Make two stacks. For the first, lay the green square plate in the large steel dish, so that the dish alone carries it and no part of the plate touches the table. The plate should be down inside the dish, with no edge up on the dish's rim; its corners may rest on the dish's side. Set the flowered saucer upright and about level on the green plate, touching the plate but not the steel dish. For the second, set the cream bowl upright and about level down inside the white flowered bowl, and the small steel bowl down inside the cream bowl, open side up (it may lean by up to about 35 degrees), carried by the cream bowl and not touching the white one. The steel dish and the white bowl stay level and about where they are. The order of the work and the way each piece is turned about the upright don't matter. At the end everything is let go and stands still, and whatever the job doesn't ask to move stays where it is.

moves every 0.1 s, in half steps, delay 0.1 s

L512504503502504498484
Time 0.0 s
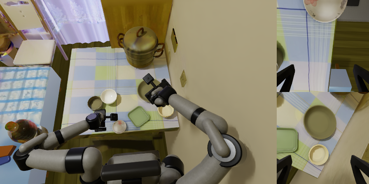C562 R524700358493583555576469557089e563621268 L441756325498600500512501401089e393668267

R506496503 L524508506504510498484
R506496503 L541516510511522495476
R504498502 L553522511513530493486
R504498502 L559526510517538492477e511500515
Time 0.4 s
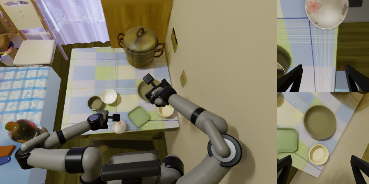C562 R524700358493583555576469557089e563621268 L446757327500600505502505400061e393669268

R504498502 L567528514523546490485e512498517
R504498502 L562520522527550490476
R504498500 L561516530529552489485
L560524520525552488493
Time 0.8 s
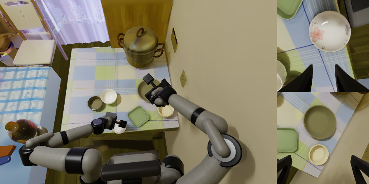C562 R524700358493583555576469557089e563621268 L459763330511598518471521407029e395671271

L561530512523552488500
L565532512523552488500
L565532510521550488500e515526534
L561530510517540490500e519528536
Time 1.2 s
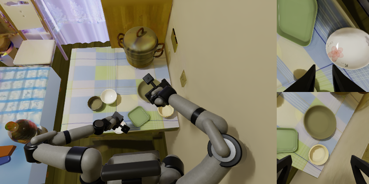C562 R524700358493583555576469557089e563621268 L470768333527592528442539428025e396675274

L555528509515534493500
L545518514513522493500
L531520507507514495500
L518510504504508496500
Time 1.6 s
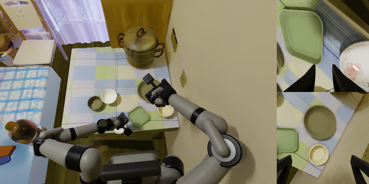C562 R524700358493583555576469557089e563621268 L479773335536589529431546445025e399680280

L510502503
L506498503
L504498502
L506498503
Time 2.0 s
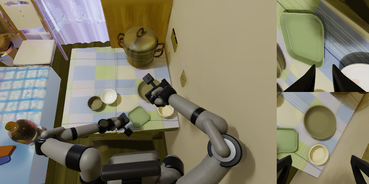C562 R524700358493583555576469557089e563621268 L480774335537588529430547447025e400681281

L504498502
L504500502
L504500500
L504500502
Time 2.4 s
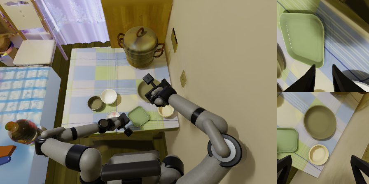C562 R524700358493583555576469557089e563621268 L480774335537588529430547447025e400681281

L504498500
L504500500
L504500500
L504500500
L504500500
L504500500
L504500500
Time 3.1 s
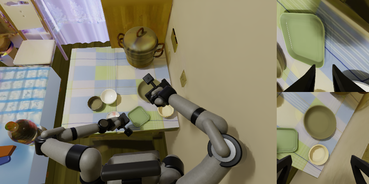C562 R524700358493583555576469557089e563621268 L480774335538588529430548447025e400681281

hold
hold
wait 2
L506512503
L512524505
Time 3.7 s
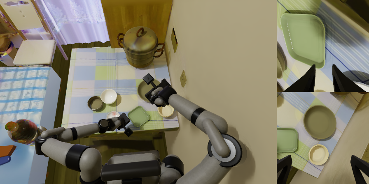C562 R524700358493583555576469557089e563621268 L481775335538588529430548448025e400682281

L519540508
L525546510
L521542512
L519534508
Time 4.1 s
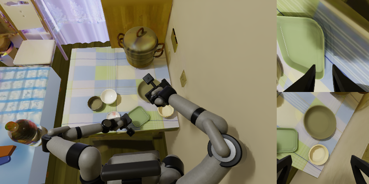C562 R524700358493583555576469557089e563621268 L484783337538588529429548448025e403688285

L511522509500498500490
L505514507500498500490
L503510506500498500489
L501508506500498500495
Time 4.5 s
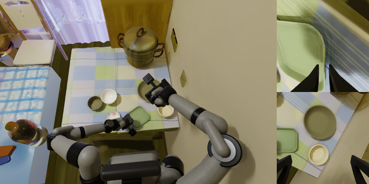C562 R524700358493583555576469557089e563621268 L487787338539588528430548448014e405692287

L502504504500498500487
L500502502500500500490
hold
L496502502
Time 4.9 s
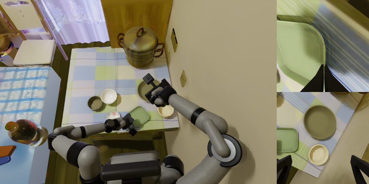C562 R524700358493583555576469557089e563621268 L487787339539588529430548448001e406693287

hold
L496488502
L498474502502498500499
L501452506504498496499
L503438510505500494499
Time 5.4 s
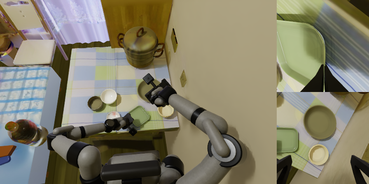C562 R524700358493583555576469557089e563621268 L488785339540587529430550448001e405692287

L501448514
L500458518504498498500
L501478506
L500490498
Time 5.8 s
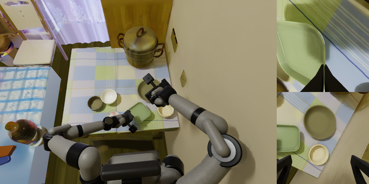C562 R524700358493583555576469557089e563621268 L489776342542585532432553450001e404688286

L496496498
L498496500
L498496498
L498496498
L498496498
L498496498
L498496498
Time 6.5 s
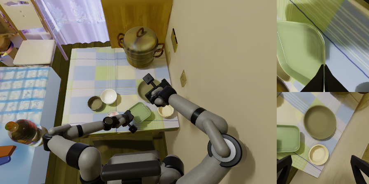C562 R524700358493583555576469557089e563621268 L489776342542585532432553450001e403687286

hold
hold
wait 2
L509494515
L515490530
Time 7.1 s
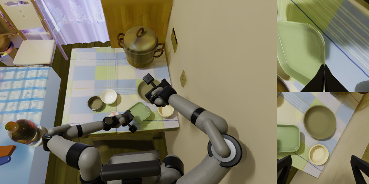C562 R524700358493583555576469557089e563621268 L488775342542585532432552449000e404687286

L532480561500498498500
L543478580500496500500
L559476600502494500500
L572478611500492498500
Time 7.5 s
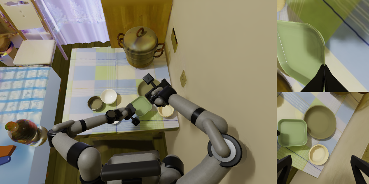C562 R524700358493583555576469557089e563621268 L493772355540586533434552446000e409690292

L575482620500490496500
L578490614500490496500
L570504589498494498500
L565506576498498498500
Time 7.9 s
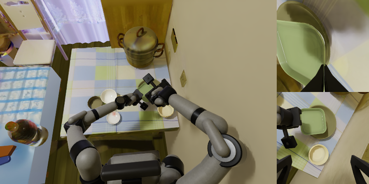C562 R524700358493583555576469557089e563621268 L504768380537585538439553441000e423696303

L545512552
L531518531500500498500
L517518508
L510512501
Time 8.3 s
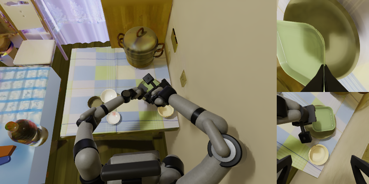C562 R524700358493583555576469557089e563621268 L511770389536585538440552440000e435699308

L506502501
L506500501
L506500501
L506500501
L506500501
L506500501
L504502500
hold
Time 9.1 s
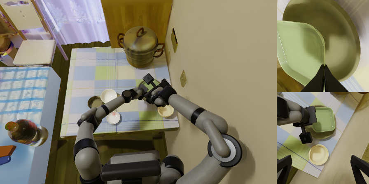C562 R524700358493583555576469557089e563621268 L512771389537585537440552440000e436700308

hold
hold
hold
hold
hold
